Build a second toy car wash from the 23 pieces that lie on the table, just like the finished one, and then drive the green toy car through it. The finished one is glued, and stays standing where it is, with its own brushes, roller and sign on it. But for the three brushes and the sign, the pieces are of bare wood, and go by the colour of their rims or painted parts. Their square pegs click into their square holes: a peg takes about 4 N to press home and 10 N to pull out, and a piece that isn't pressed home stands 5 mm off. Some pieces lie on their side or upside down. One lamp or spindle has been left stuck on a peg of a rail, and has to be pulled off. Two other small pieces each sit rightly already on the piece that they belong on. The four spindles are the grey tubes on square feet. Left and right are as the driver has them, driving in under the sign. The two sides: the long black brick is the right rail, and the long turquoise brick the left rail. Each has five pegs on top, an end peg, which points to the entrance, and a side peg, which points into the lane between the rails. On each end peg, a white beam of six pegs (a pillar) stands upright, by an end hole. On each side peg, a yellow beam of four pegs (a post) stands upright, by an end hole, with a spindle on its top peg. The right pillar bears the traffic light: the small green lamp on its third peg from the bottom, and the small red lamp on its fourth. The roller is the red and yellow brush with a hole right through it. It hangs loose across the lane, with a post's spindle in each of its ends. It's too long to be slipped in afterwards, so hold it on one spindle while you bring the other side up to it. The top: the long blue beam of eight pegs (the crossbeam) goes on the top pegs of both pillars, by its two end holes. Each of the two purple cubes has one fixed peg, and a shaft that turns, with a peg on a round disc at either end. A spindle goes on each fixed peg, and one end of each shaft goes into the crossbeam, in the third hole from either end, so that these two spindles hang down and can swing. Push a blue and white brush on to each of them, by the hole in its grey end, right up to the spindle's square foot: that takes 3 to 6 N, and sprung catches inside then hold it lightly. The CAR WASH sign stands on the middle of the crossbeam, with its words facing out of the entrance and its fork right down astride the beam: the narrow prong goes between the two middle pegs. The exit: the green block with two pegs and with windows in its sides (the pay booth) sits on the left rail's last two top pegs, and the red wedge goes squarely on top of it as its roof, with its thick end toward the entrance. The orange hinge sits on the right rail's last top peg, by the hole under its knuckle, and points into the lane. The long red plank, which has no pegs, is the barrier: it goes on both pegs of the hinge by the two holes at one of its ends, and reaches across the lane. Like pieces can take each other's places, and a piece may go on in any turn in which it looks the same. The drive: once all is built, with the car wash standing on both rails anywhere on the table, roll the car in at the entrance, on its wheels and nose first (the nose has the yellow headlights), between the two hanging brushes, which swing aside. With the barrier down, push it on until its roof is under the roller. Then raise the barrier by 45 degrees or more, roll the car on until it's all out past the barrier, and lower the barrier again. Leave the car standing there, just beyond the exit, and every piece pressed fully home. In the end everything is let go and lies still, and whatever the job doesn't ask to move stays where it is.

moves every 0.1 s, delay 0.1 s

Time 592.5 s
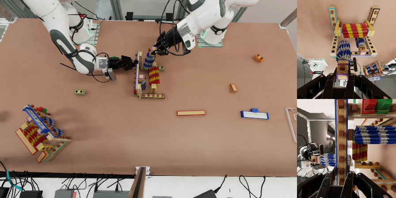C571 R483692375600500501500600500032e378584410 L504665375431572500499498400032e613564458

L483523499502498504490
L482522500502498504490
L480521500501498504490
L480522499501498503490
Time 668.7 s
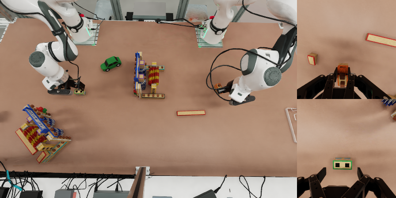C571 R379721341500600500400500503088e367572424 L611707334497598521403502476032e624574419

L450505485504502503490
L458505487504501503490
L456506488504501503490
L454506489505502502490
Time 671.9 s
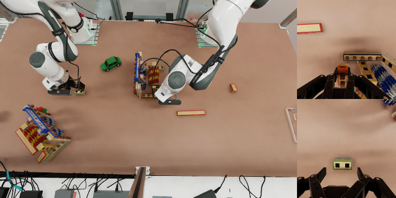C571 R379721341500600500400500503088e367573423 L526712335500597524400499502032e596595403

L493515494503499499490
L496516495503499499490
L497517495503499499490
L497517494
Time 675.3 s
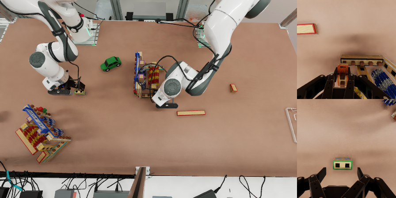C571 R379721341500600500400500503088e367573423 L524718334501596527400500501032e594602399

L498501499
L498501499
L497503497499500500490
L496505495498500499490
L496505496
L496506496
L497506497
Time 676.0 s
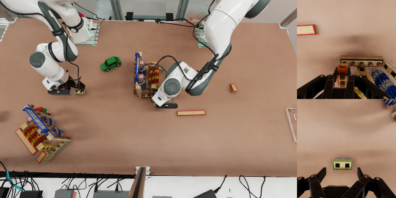C571 R379721341500600500400500503088e367573423 L524718334501597526400501502032e594602399

L497506497
L498506497
L498506497
L498506498
L497506498
L497505499
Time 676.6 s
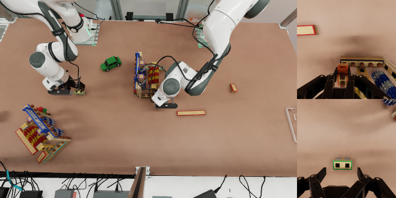C571 R379721341500600500400500503088e367573423 L524719333502597525400501502032e593602399

L498503499
L498501498
L499499498
L499499498
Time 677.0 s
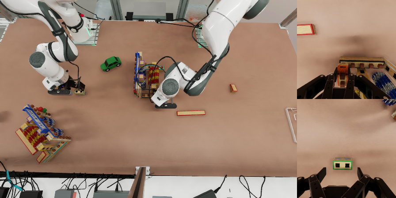C571 R379721341500600500400500503088e367573423 L524720333502597525400501501032e593603399

L499499498
hold
L499500499
L500501500
L500502501
L500502501
L500502501
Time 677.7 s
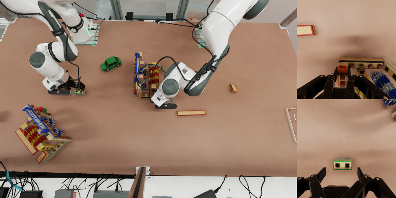C571 R379721341500600500400500503088e367573423 L524720333501597525400501501032e593603399

hold
hold
L500501501
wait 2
L500502501
hold
L500502501
hold
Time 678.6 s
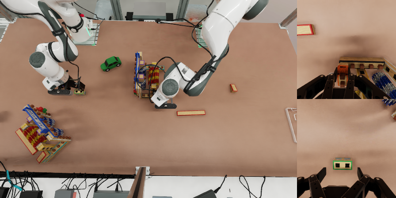C571 R379721341500600500400500503088e367573423 L523721334502597525400501501032e593603399

hold
L501501501
L501502501
L501502502
L501502502
L501504501
L501505501
L500506501
L500506500
L500504500
hold
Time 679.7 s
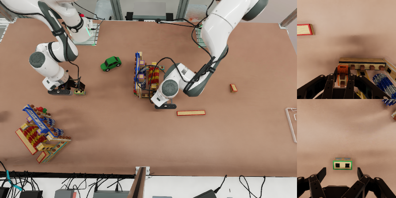C571 R379721341500600500400500503088e367573423 L523722334502597525400501501032e592604398

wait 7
L501506501
L502511501
L502516502
L503519502501501500490
L503521503
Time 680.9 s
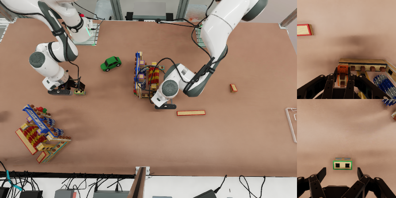C571 R379721341500600500400500503088e367573423 L523723333501597525400501501032e592604398

L504526504
L504526504
L504526504
L504526504
L504526504
L504526504
L504526504
L504526504
L504526504
L503519503
L502513502
L501507501
L500500501
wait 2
L500500501501501500526
L500500501501501500526
L500500501501501500526
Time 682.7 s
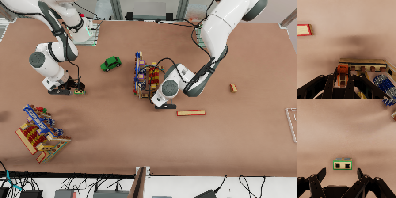C571 R379721341500600500400500503088e367573423 L523724333501597525400501501038e592604398

L500500500501501500519
L500498499500500500507
L500496498
L500495498
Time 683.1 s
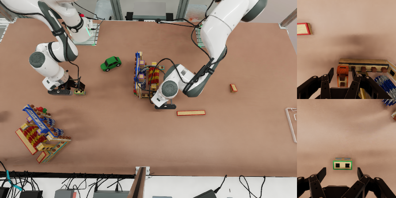C571 R379721341500600500400500503088e367573423 L524725334502597525400501501058e592605398

L500496499
L501497500
L501498501
L501498502
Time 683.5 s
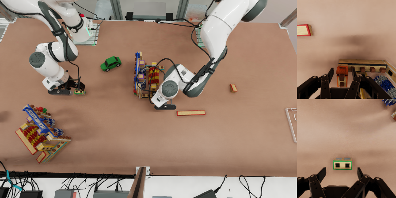C571 R379721341500600500400500503088e367573424 L523724333501597525400501501058e592605398

L501498502
L501498502
L501498502
L502498502
L502498502
L502498502
L502499502
L502499502
L501500502
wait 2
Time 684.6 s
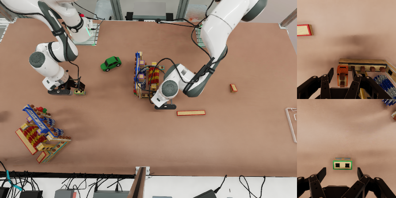C571 R379721341500600500400500503088e367573423 L523724333502597525400501501058e592605398

hold
R500508499
R501515498
R501516498501501500500
R500521497
R500523496
R500524494
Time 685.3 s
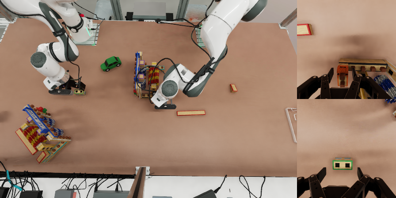C571 R379723342500600500400500503088e367573422 L524724334502597525400502501058e592605398

R500521494
R500520494
R501518493
R501517492
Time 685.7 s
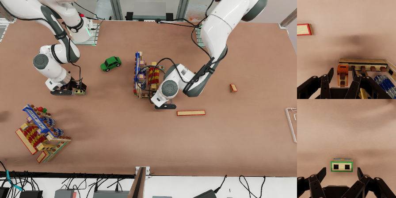C571 R379727342501600500400501504088e368575420 L524724334502597525400502501058e592604398

R501517492
R500518492
R500516492
R500514492
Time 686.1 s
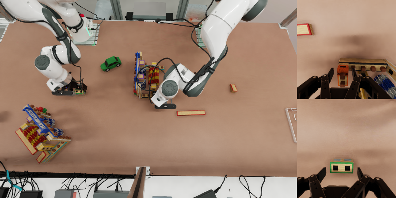C571 R379729342501600500400501504088e368576418 L524724334502597525400502501058e592604398

R500511491
R500510491
R500509491
R500507494
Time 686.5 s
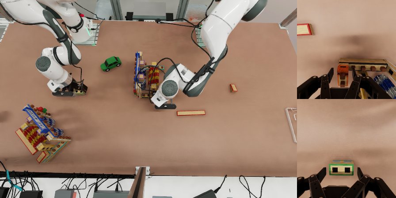C571 R379731341501600500400501504088e368577416 L524724334502597525400502501058e592604398

R500505496
R499501499
hold
R499497502
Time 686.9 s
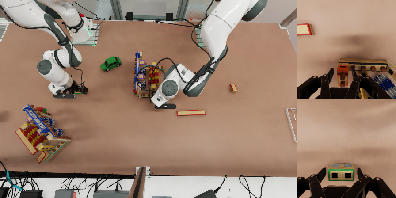C571 R379733340501600501400501504088e368579414 L524724334502597525400502501058e592604398

R499497502
R500497502
R500497502
R500497502
R500497502
R500497502
R500497502
R500497502
R500498503
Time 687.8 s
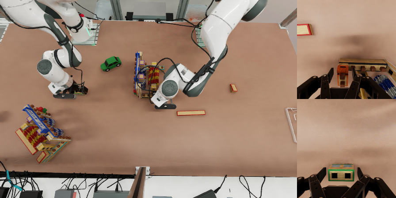C571 R379732339500600500400500504088e368578414 L524724334502597525400501501058e592604398

R500498503
R500499504
R500500504
R500500503
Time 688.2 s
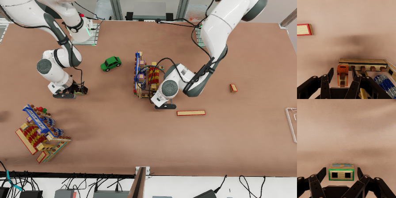C571 R379732340500600500400500504088e368578415 L524724334502597525400501501058e592604398

hold
hold
hold
hold
R500500500500500500460
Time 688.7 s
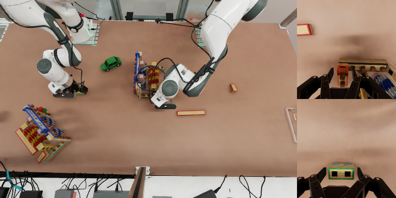C571 R379732340500600500400500504088e368578415 L524724334502597525400501501058e592604398

R500500500500500500460
R500500500500500500460
R500500500500500500460
R500501500500500500460
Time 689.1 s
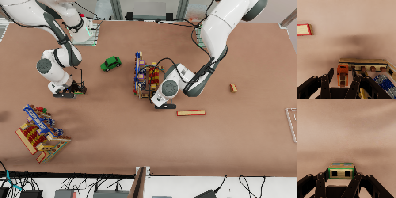C571 R379732340500600500400500504064e368578415 L524724334502597525400501501058e592604398

R500501500500500500460
R500501500500500500460
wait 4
R501484499499500499490 L500483496
R502468499499501497490 L500467492
R516454503499503490490 L500444492
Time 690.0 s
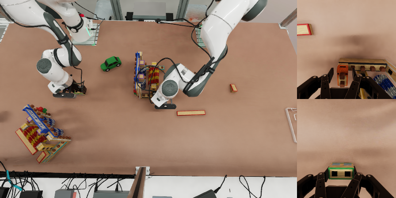C571 R379730340500600500400500504064e368576418 L523722333501597525400501501058e593603399

R529443507498505482490 L502426493
R540441512497505477490 L501424498502505504500
R543443515497505475490 L500430502502509509500
R540451515497504477490 L499447505503512513495
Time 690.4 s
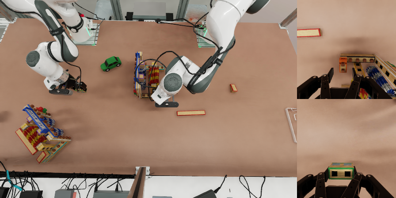C571 R391714341520598498403520511064e367571427 L522701331498597523400497504058e595597402

R538459513498504479490 L500462508503513514495
R534466510498504482490 L502475511503513513495
R534469509498504482490 L500479513502513514500
R535469508498504481490 L497479513501513514500
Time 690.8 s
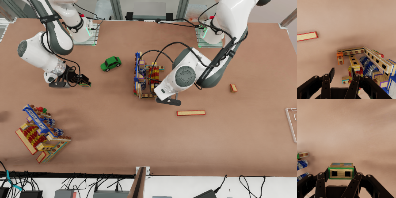C571 R403704345538592496409538515064e367567437 L521691332487596526403483516053e600591405

R534470507498503482490 L496478512500512514500
R534468506498503482490 L495476513499512514500
R535467505498503481490 L495475513498512515500
R535467505498504481490 L495476513497512515500
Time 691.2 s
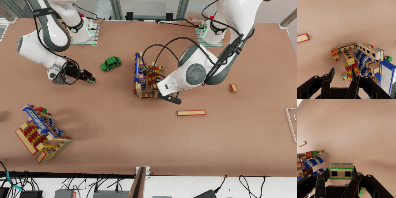C571 R414696349553584495418553519064e368565442 L519685334476593528409468526053e604587407

R535467505497504481490 L495477514497512515500
R537466505497504481490 L495477514496512515500
R536467505497504482490 L495478514496511514500
R537467505498503482490 L495477514495511514500
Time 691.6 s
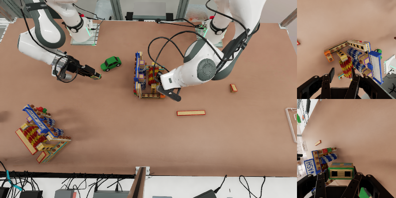C571 R425688351568573494429567523064e369564446 L516679337465589529418456537053e608583410

R538466505498504481490 L494476514495511515500
R537467504498504482490 L495476514495511514500
R537467504497504481490 L495476514494511515500
R538466504497504481490 L494475513493511515500
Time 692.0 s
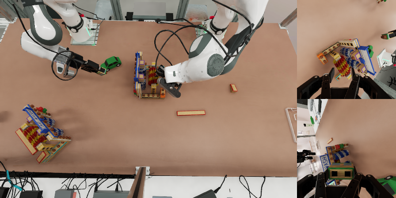C571 R436679354579561493443578526064e369564449 L514673341455584529430446547053e611579414

R536466503498504482490 L494476513493510514500
R536466503498504482490 L494476513493510514500
R537465502498504481490 L494475514492510515500
R536466502498504482490 L494476513492509514500
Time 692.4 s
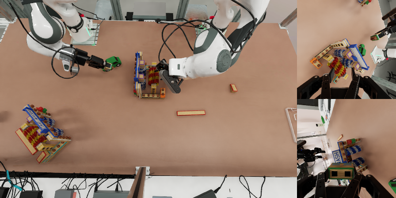C571 R448671357589546492458586529064e370563451 L511666344445578529444439556053e614576417

R536466502498504482490 L494476513491509514500
R536466502498504481490 L494475514491509514500
R535467501498504482490 L493476513491509514500
R535467501499504481490 L493475513490509514500
